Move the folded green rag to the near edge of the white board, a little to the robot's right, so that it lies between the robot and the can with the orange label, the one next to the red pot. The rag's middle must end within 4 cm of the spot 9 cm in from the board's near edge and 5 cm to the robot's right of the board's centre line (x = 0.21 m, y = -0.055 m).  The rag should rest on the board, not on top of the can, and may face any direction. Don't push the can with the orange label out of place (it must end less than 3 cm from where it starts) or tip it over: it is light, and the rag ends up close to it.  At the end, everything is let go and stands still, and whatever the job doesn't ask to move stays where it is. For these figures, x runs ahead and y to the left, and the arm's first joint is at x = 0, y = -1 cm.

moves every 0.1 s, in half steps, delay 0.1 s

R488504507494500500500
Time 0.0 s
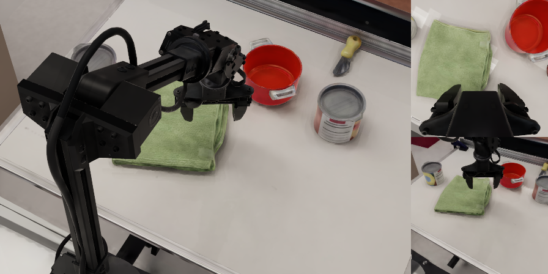C556 R502686386498598520400499496056

R475510511486500499500
R455520522480498497500
R443538523472498499500
R447542520474496499500
R461540512478496499500
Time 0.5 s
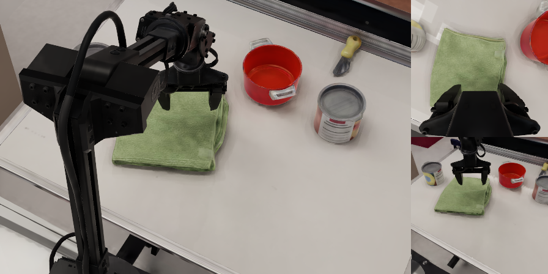C556 R493689392500599510400500498056

R482526501486496499500
R496514494492498500500
R504508490494500500500
R504506492
R504506492
R504506490
R504506492
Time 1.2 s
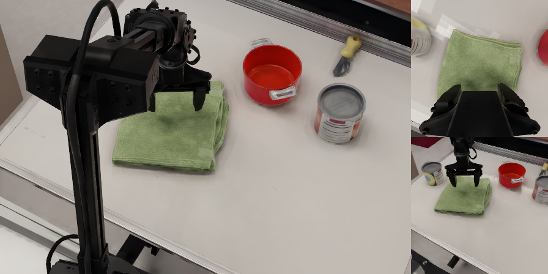C556 R488692394500600505400500496056

R502504494
hold
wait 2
R500514500
R500526500
R500534498
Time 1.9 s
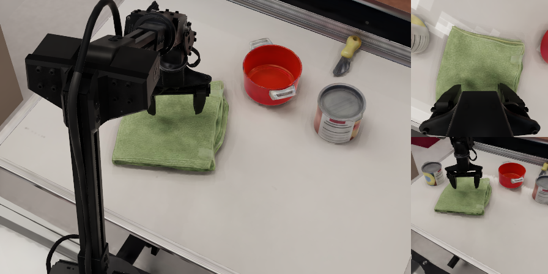C556 R488694393499600502400499496056

R500534500
R498526496
R496516494
R505510484
R515506477
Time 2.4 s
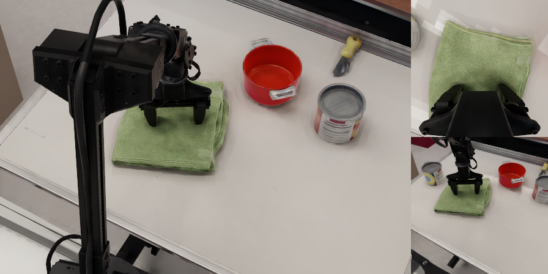C556 R488700393500600502400500496056

R528504455
R543504438
R549504424
R550504420
R550504416
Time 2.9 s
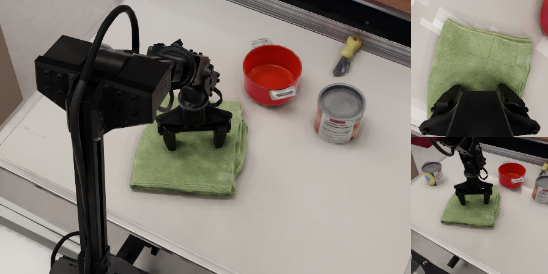C556 R497700381500600502400501494056

R550504416
R546504424500506500500
R539504430500506500500
R528504449
R518504463
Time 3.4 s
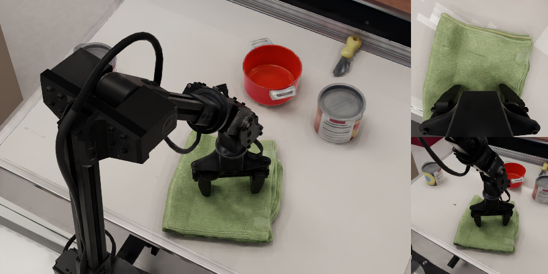C556 R509700363501600502400501494056

R507504478
R503504488
R500504494
R500504496
R498504494
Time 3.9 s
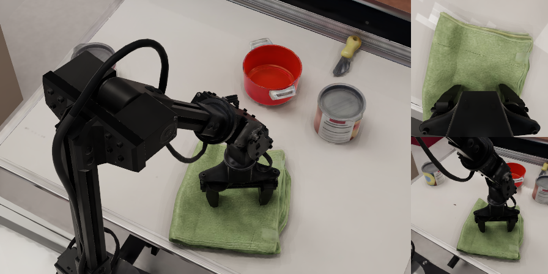C556 R510700360501600502400501496056

R500502494
R500504496
R498504496
hold
hold
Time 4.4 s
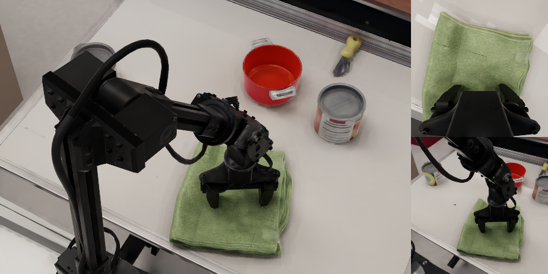C556 R511700360502600502400502496056

hold
hold
R504484504
R510468510
R510440510
R506416510
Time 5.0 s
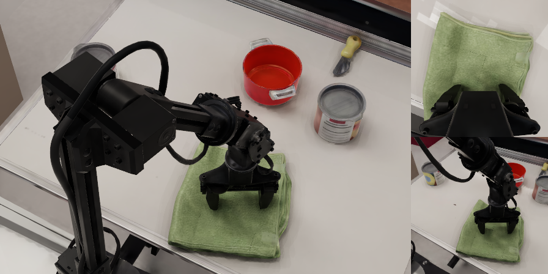C556 R510699359499600499400499497056

R509420514506500494500
R509436512506498494500
R508460508502498496500
R508476510504500494500
R506486508
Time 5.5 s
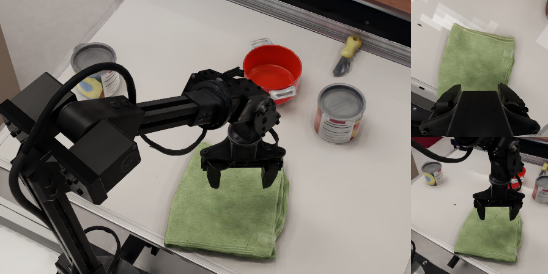C556 R511687359498600500400498497056

R504486506
R504486508
R506488508
R504490506
R500494504
hold
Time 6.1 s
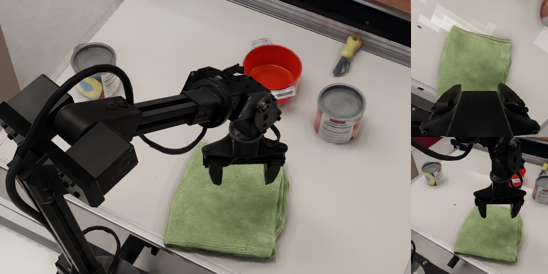C556 R511685360500600502400500497056

hold
hold
hold
hold
hold
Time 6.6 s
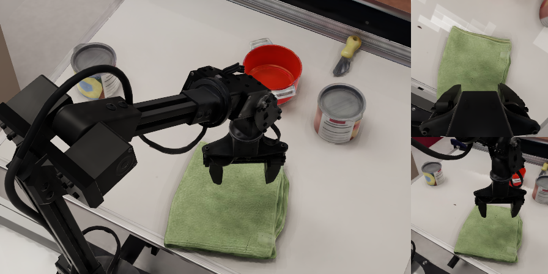C556 R511685360500600502400500496056

hold
hold
hold
hold
hold
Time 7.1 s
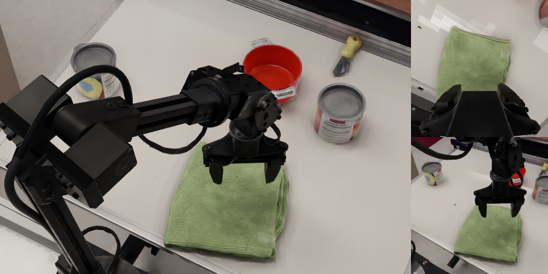C556 R511685360500600502400500496056

hold
hold
hold
hold
hold
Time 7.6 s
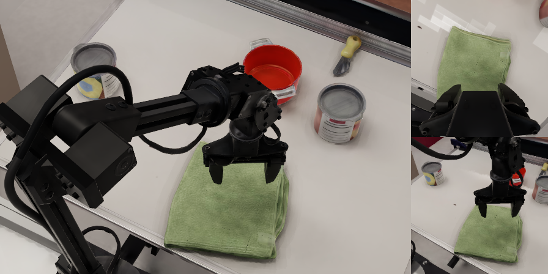C556 R511685360500600502400500496056

done
